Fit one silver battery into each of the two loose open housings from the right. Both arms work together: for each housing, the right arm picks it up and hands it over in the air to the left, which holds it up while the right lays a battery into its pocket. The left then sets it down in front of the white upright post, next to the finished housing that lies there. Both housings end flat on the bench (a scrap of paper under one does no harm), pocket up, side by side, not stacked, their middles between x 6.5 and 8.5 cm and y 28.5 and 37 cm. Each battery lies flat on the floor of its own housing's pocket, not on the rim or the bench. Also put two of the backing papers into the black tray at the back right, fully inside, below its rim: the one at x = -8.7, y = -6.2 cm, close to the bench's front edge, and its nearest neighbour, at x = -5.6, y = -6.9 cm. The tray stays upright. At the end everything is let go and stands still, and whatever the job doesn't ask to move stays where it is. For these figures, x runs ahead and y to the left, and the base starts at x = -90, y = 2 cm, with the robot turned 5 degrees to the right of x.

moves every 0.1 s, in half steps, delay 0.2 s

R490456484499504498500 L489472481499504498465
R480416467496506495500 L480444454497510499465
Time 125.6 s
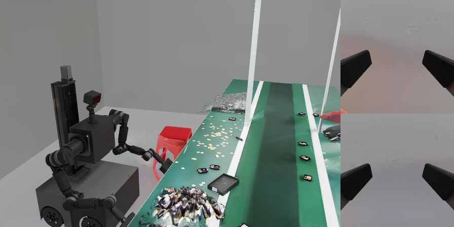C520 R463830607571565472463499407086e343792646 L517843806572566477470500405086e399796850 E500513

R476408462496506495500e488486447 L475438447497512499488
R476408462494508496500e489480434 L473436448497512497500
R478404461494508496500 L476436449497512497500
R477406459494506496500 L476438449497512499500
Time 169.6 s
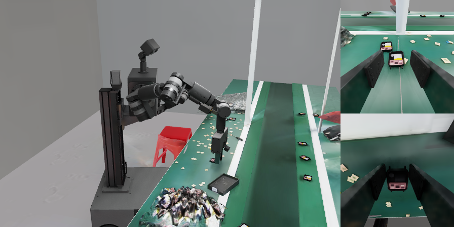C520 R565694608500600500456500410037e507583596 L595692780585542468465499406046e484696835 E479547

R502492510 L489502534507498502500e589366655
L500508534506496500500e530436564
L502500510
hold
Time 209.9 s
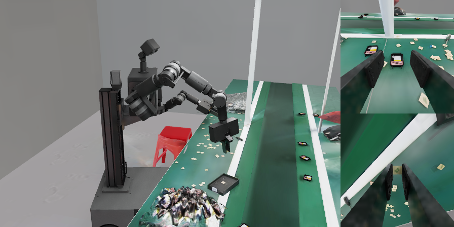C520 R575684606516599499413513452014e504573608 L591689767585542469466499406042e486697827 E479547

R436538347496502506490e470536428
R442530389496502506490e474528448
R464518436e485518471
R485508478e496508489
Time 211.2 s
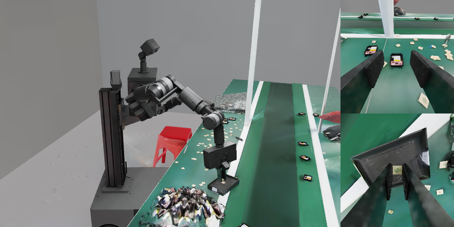C520 R562694560510599493413506452014e499584587 L591689767585542469466499406042e486697827 E479547

R498520501
R498514501
R500518500
R500514500
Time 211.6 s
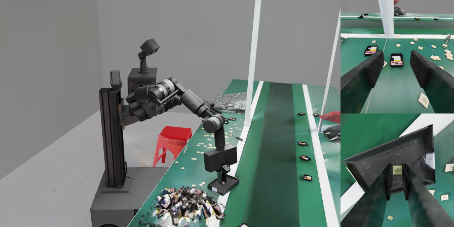C520 R562698560510599493413506452014e500586586 L591689767585542469466499406042e486697827 E479547

R500510500
R500504500501500502514
R500500500501500502510
hold
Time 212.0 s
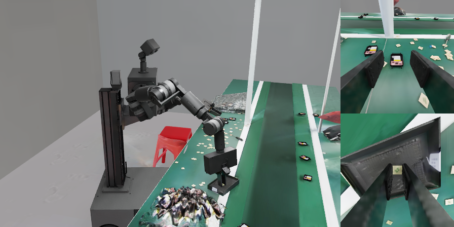C520 R562701560510599493413506452014e501587586 L591689767585542469466499406042e486697827 E479547

hold
hold
hold
hold
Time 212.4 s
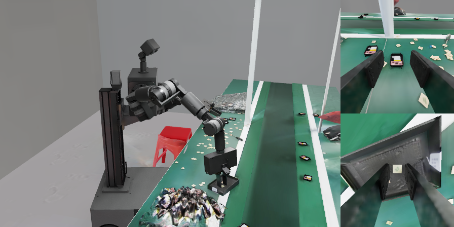C520 R562701560509599494412505452024e501587586 L591689767585542469466499406042e486697827 E479547

R500480500
R500460500
R502444499500500500516
R502438499500500500516
R502464499499500498505
R500490500
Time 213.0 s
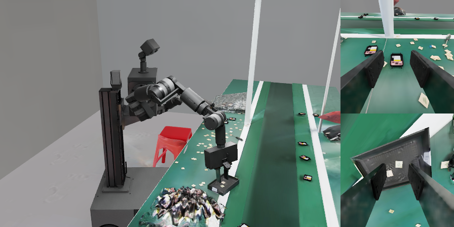C520 R563693561509599495413505452037e500585587 L591689767585542469466499406042e486697827 E479547

hold
hold
hold
hold
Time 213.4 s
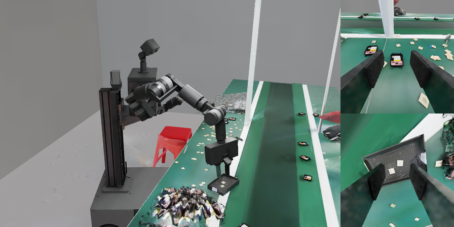C520 R563689561510599494413506452040e498583588 L591689767585542469466499406042e486697827 E479547

hold
hold
hold
hold
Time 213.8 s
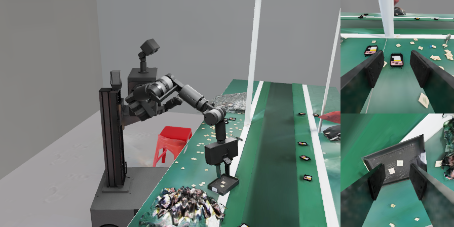C520 R563689561510599494413506452040e498583588 L591689767585542469466499406042e486697827 E479547

hold
hold
hold
hold
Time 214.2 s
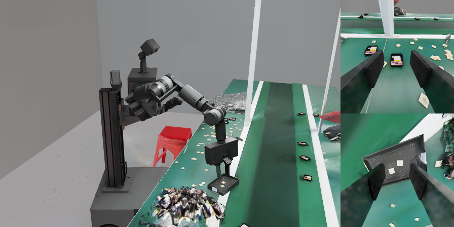C520 R563689561510599494413506452040e498583588 L591689767585542469466499406042e486697827 E479547

hold
hold
hold
hold
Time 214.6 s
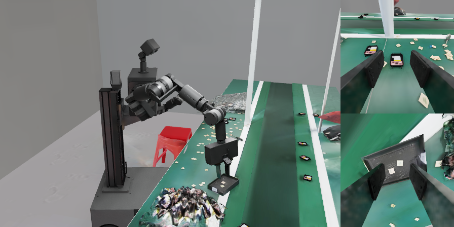C520 R563689561510599494413506452040e498583588 L591689767585542469466499406042e486697827 E479547

done
